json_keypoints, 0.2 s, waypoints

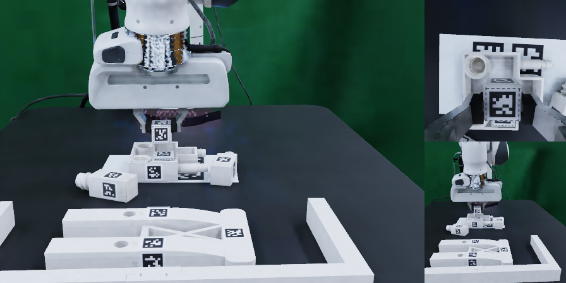R 316 -32 75, -25 1 -97, 3 100 0, 29. Camera 1068 -26 277, -95 9 -29, 9 100 0
{"arm": {"points": [346.9, -33.3, 191.3, 315.8, -56.6, 75.2, 317.1, -7.8, 75.3]}}

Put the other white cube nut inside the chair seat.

{"arm": {"points": [346.0, -30.9, 193.6, 315.7, -40.0, 77.4, 316.4, -20.0, 77.4]}}
